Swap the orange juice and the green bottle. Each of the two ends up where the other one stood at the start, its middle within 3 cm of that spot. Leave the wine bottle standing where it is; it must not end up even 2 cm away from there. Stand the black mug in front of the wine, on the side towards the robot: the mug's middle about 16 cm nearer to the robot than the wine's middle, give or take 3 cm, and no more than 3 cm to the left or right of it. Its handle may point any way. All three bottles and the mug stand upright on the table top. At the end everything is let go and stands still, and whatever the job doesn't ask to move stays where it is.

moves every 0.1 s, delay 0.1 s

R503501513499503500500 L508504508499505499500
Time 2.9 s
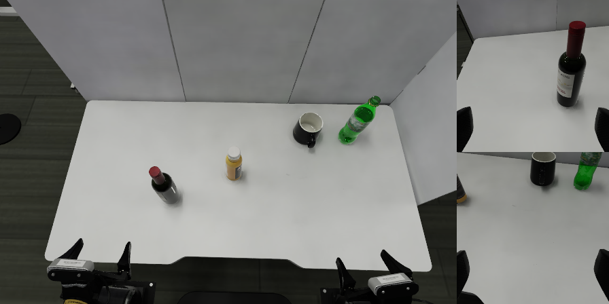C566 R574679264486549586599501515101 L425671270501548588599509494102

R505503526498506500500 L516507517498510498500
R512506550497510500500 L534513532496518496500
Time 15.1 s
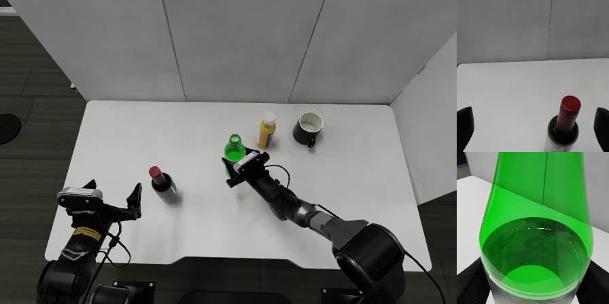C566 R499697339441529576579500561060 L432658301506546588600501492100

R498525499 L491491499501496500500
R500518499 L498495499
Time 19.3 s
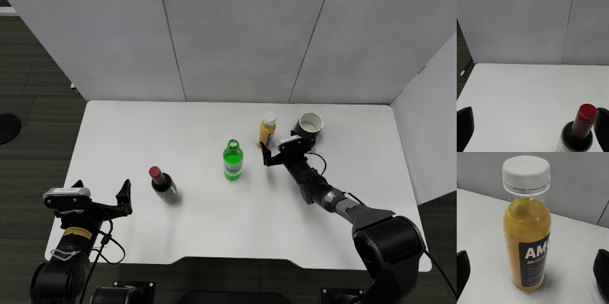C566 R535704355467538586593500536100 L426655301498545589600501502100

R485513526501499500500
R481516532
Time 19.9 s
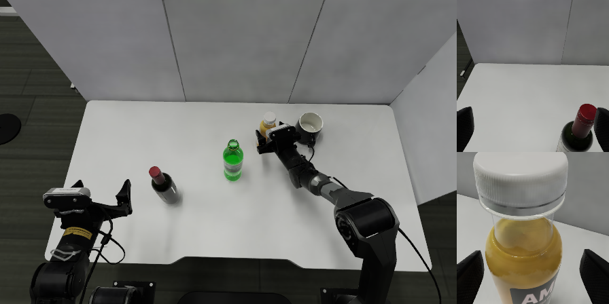C566 R530710368467537587593500536077 L426655301498545589600501502100

R495502503500499500460
R496500501500499500460
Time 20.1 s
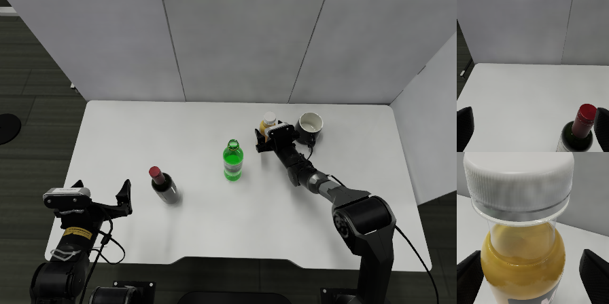C566 R530711370467537587593500536077 L426655301498545589600501502100

R497499499500499500460
R497500498500499499460
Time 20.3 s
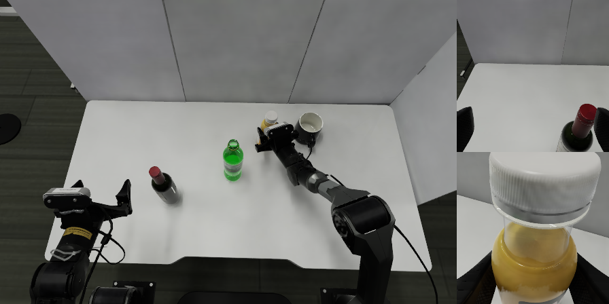C566 R529711370466537586593500536053 L426655301498545589600501502100

R497500498500499500460
R497500498500499500460
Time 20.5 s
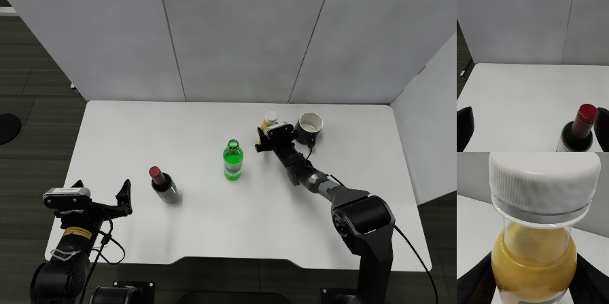C566 R529711370466537586593500537053 L426655301498545589600501502100

R498496499
R499492499
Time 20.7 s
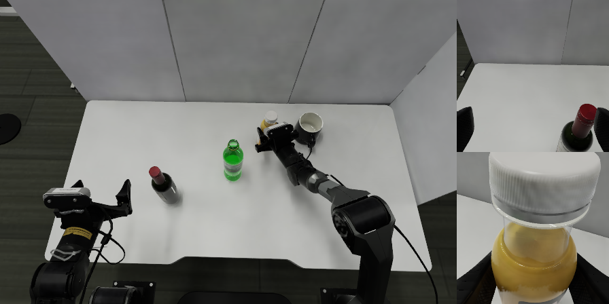C566 R529711370466537586593500537053 L426655301498545589600501502100

R499483499
R499475499
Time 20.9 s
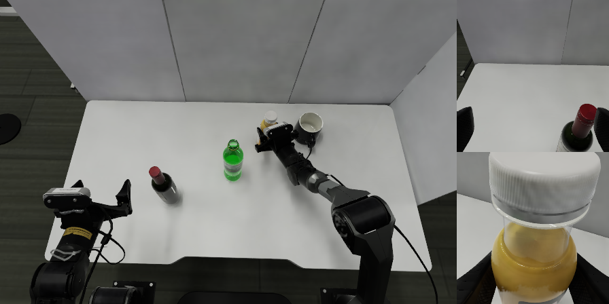C566 R529711370466538586593499537053 L426655301498545589600501502100

R500470500
R499464502
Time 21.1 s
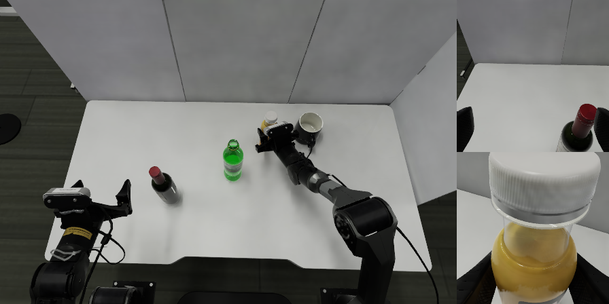C566 R529711369466542584593500537053 L426655301498545589600501502100

R498465504505500502490
R497466506507500503490
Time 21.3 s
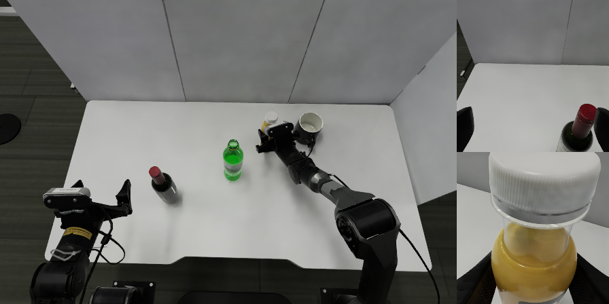C566 R529711368467545583593500537053 L426655301498545589600501502100

R497467507508500503490
R497467507508500503490
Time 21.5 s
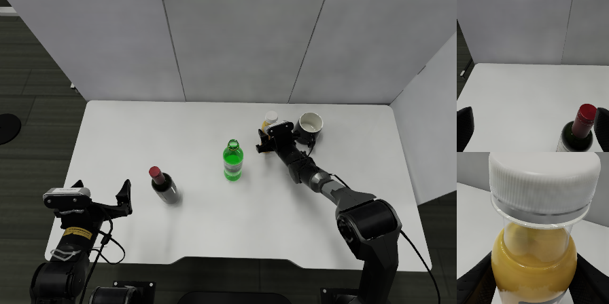C566 R529710368467546583593500537053 L426655301498545589600501502100

R497467507509500503490
R497467507509500503490
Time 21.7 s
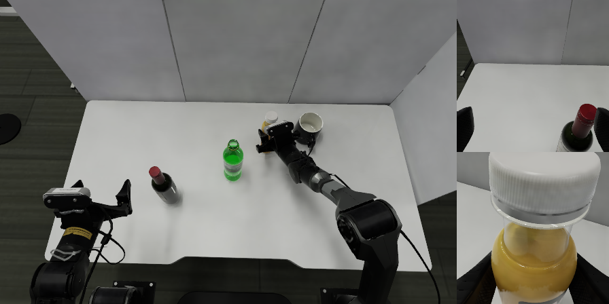C566 R529710368467546583593500537053 L426655301498545589600501502100

R497471506508500503490
R497480504506500502490
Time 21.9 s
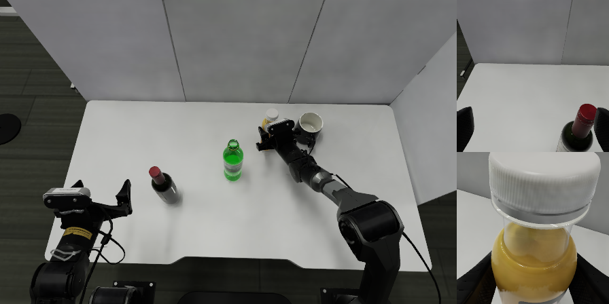C566 R529706369467543584593500537053 L426655301498545589600501502100

R498491502503500501490
hold
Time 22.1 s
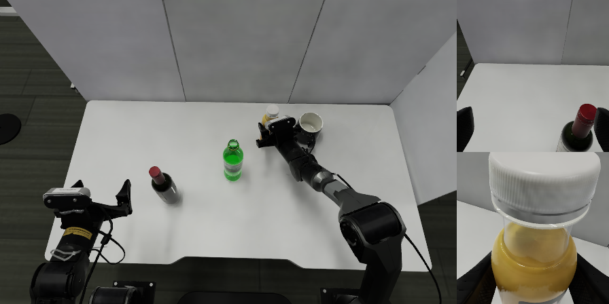C566 R529702370466539586593500537053 L426655301498545589600501502100

hold
hold
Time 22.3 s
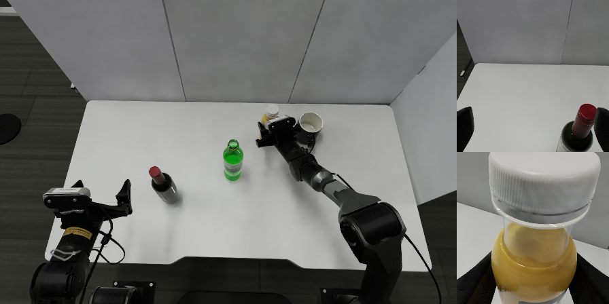C566 R529702370466538586593500537053 L426655301498545589600501502100

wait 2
R508495496500501500490
R515487493500502500490
R531475487500505500490
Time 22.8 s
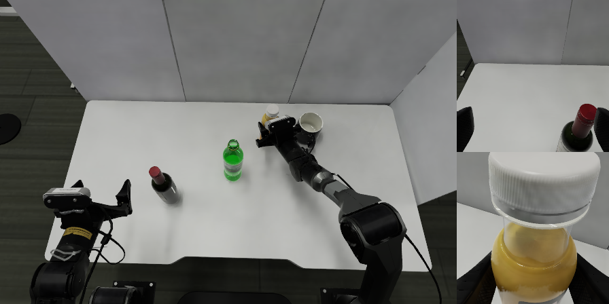C566 R529701369466538586593500537053 L426655301498545589600501502100

R544466484499507500490
R559463483498510499490
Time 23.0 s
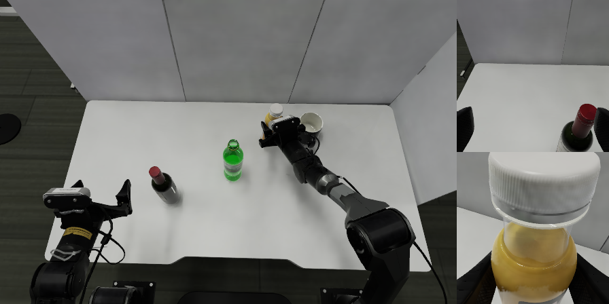C566 R532695367467537587594499535053 L426655301498545589600501502100

R566464483498512499490
R572472486498513499490
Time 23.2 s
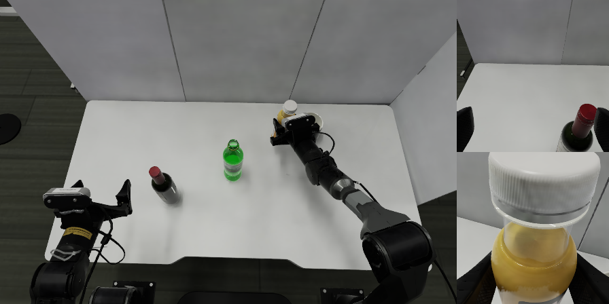C566 R539689365471536589595499532053 L426655301498545589600501502100

R575479489497515500490
R578493497496516500490
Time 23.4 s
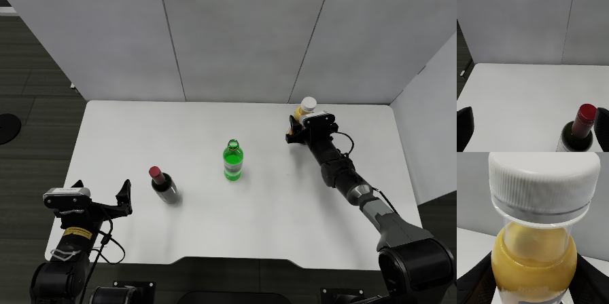C566 R553680362479535591597499522053 L426655301498545589600501502100

R579504503496517500490
R577519511496517500490
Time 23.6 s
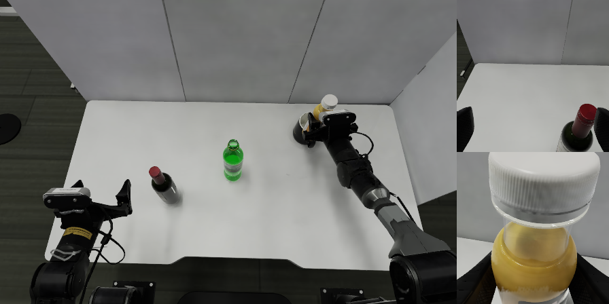C566 R566677362488535593599499513053 L426655301498545589600501502100

R575530516497517500490
R569541523497515500490
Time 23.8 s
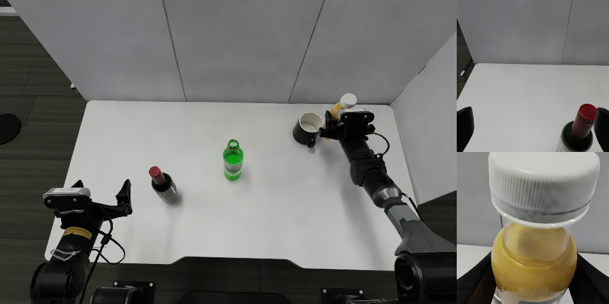C566 R579679363497536593600500503053 L426655301498545589600501502100

R565546528498514500490
R557550528499512500490
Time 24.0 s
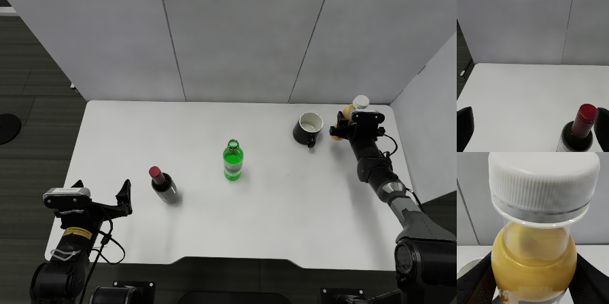C566 R590686366505538592600500495053 L426655301498545589600501502100

R550552527500510500490
R534550519500506500490
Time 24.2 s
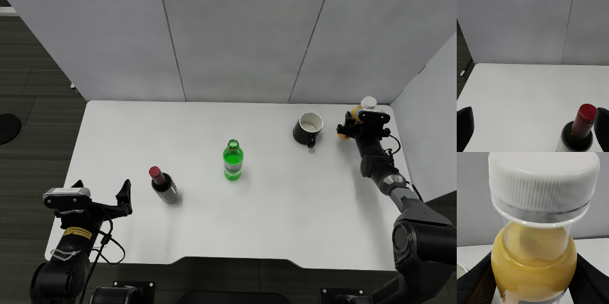C566 R599694370511538592599500488053 L426655301498545589600501502100

R520547511500504500490
R510537504
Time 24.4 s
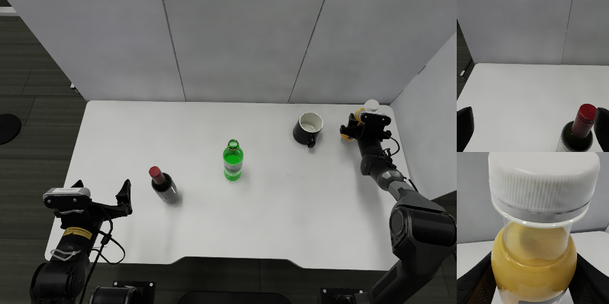C566 R605703373515539591599500484053 L426655301498545589600501502100

R505528502
R504518500
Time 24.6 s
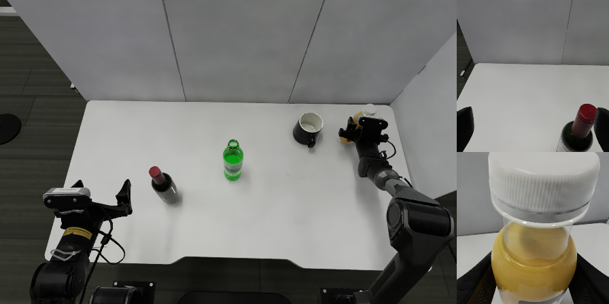C566 R606709374515539591599500484053 L426655301498545589600501502100

R503514499
R502511499499500500540
